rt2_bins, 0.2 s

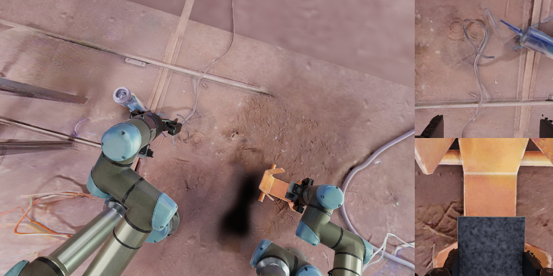R 295 -218 110, 0 -1 -100, 100 -8 0, 61. L 369 365 419, 45 1 -89, 0 100 1, 88. Camera 206 158 1239, 17 6 -98, 32 -95 0

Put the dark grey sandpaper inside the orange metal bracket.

0 130 132 114 128 128 128 110 128 128 128 128 128 128 0
